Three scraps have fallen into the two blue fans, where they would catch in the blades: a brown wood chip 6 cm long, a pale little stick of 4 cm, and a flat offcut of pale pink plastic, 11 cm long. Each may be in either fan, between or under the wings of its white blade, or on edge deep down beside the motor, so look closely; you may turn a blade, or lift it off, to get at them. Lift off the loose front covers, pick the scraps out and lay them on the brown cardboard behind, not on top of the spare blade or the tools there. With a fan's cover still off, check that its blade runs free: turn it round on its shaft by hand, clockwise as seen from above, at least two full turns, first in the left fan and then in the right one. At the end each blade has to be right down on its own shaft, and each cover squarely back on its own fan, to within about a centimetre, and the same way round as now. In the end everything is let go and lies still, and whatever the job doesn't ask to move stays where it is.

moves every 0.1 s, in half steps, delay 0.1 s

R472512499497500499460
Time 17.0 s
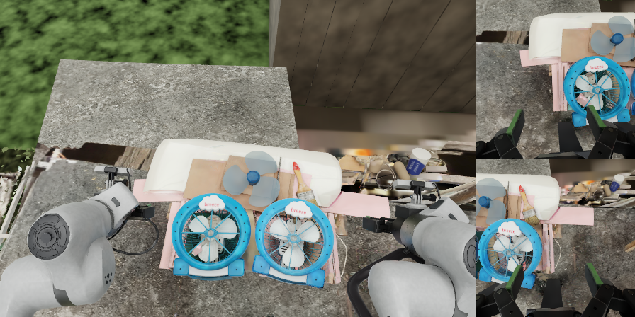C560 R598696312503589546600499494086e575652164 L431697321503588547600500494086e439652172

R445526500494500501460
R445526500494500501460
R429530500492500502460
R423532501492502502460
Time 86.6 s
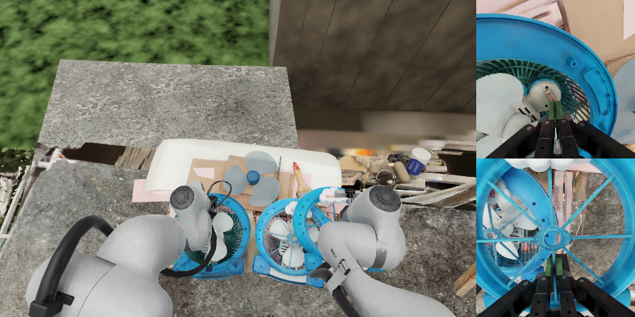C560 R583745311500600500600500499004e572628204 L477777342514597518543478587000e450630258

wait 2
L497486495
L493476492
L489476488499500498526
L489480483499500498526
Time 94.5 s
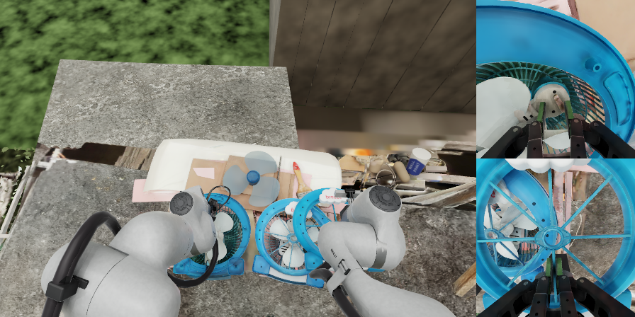C560 R583745311500600500600500499004e572628204 L477782340515597518543477587027e452632262

L499526514
L499528514
L501528513
L500500500500500500500
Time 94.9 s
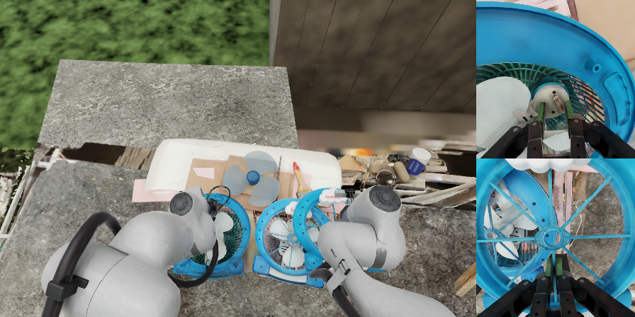C560 R583745311500600500600500499004e572628204 L477782340515597518543477587027e452632262

hold
hold
hold
hold
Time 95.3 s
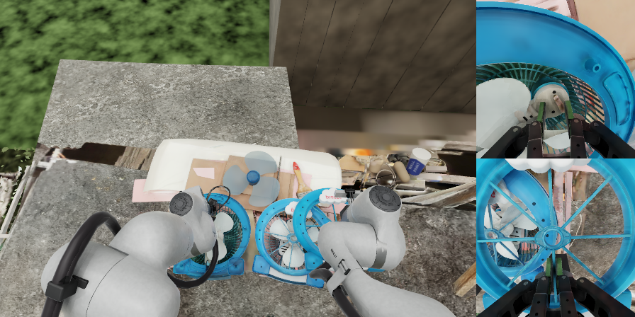C560 R583745311500600500600500499004e572628204 L477782340515597518543477587027e452632262

hold
L496492502
L495484503
L493484504503504501500
L490486503504510503500
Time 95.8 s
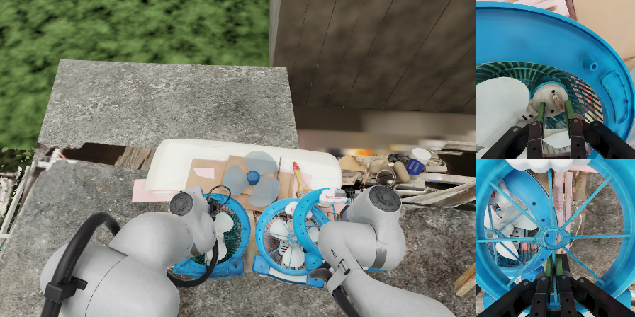C560 R583745311500600500600500499004e572628204 L477781340515597519544476587027e452632261

L488490502506516506500
L486492503509524509500
L487494505508518507500
L489498504505512504500
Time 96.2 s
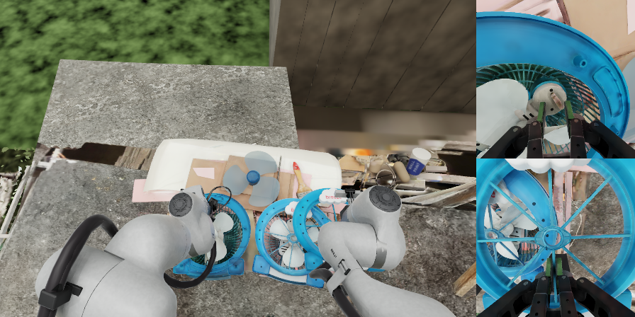C560 R583745311500600500600500499004e572628204 L476780340515597520550475583027e451631260

L491498505504508503500
L493498504
L496498505
L496500505
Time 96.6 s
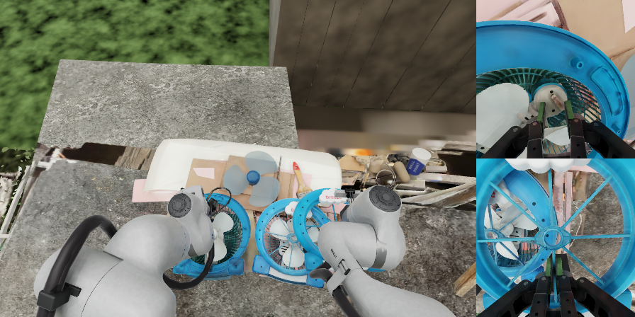C560 R583745311500600500600500499004e572628204 L476780340515597521553474581027e451631260

L496500502
hold
hold
hold
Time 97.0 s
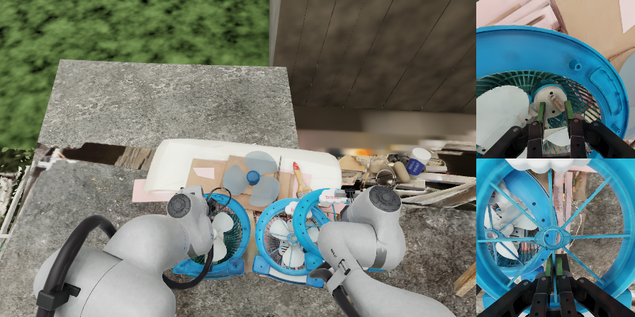C560 R583745311500600500600500499004e572628204 L475780341514597522554474580027e451631260

hold
hold
L501506502
L502512504
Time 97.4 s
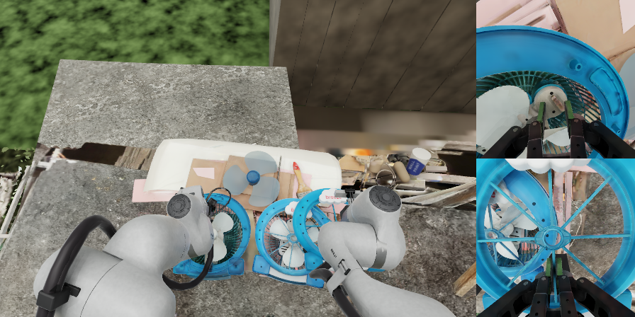C560 R583745311500600500600500499004e572628204 L475780340514597522554474580027e451631260

L503516505
L503516505
L501516506
L501514506
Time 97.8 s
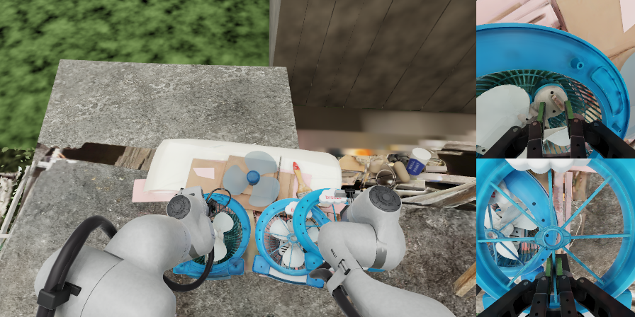C560 R583745311500600500600500499004e572628204 L475780340515596522554473580027e451631260

L502512508
L502512508
L502512508
L502510508
L502508508
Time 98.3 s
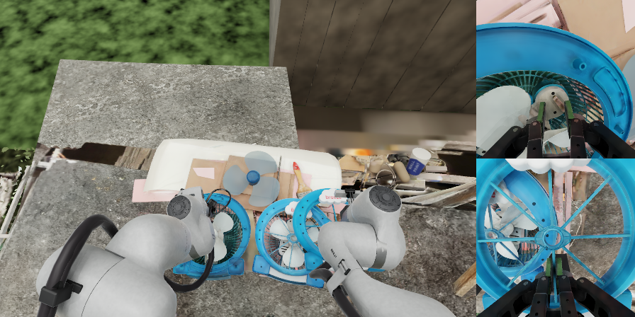C560 R583745311500600500600500499004e572628204 L475781340514596522554474580027e451631261

L502504508
L502502504
hold
hold
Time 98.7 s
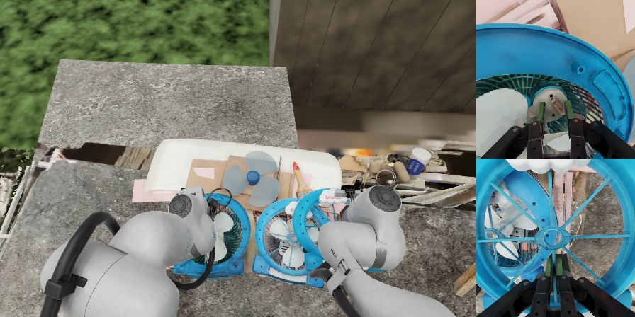C560 R583745311500600500600500499004e572628204 L475782341514597522554474580027e452632263

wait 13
L499498498
L500500500
L500502500
L500504500
L500506500
L499508503
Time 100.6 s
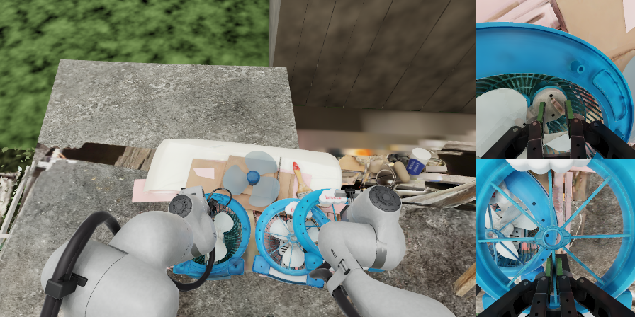C560 R583745311500600500600500499004e572628204 L476782341515596522554474580027e452632263

L499510503
L499512503
L500514504
L500516504
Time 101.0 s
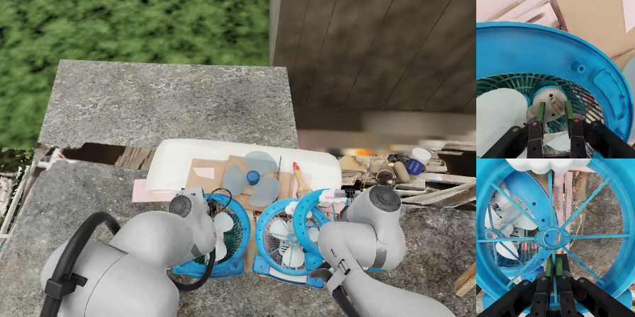C560 R583745311500600500600500499004e572628204 L476782341515596522554473580027e452632263

L500518504
L500520504
L501520506
L502520508
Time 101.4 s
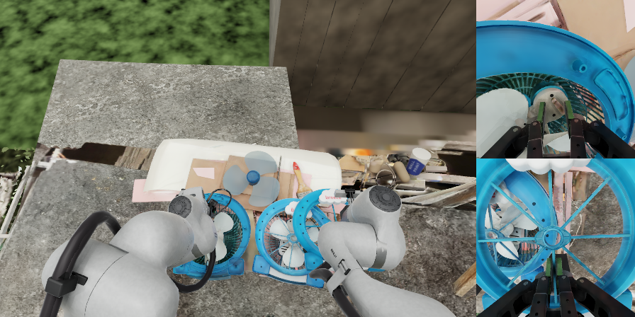C560 R583745311500600500600500499004e572628204 L476782341515596522554473580027e452632263

L502520508
L503520510
L504520511
L505520513
